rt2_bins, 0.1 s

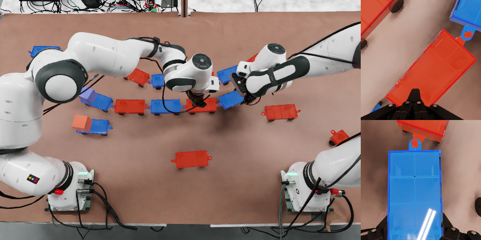R 404 -273 24, -9 19 -98, 91 41 -1, 72. L 351 -41 58, -2 2 -100, -73 -69 0, 0. Camera -93 17 1041, 34 1 -94, 0 -100 -1

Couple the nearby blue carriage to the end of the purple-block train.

0 128 128 128 128 128 128 0 128 128 128 128 128 128 255
